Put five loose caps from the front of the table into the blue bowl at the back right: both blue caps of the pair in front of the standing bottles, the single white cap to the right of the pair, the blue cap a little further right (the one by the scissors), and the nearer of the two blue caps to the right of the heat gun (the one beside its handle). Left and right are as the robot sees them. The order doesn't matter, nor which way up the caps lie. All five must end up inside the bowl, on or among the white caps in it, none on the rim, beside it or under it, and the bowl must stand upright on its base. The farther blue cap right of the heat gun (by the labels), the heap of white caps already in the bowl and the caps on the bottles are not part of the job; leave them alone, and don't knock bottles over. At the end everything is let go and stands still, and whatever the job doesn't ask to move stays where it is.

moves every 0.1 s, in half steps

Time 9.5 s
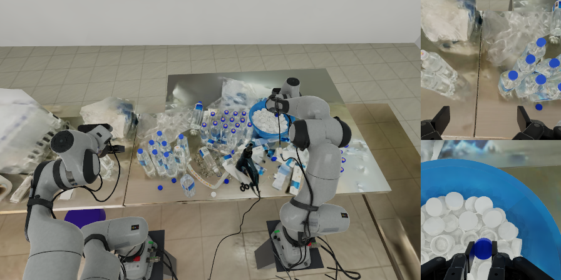C556 R604788495504598521600496498027e596675372 L381716379496589545600501507090e408669231

R491488509499496508490
R491488509499496508490
R491488507499496508490
R491490507499496508490
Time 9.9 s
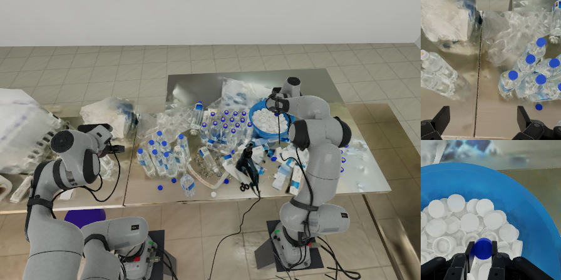C556 R604787496502598522600498499027e596675372 L381716379496589545600501507090e408669231

R494494504498496506490
R494498502
R494500500
R494502500
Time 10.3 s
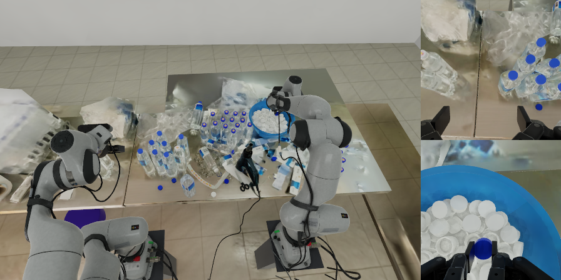C556 R603787496500598521600500500027e597675373 L381716379496589545600501507090e408669231

R496502498
hold
hold
hold
hold
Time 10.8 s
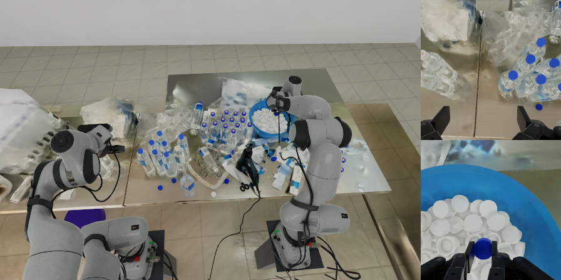C556 R603787496500598521600500500027e597675373 L381716379496589545600501507090e408669231

R500498498500502500523
R500498498500502500523
R500496498500502500523
R500494498500500500516
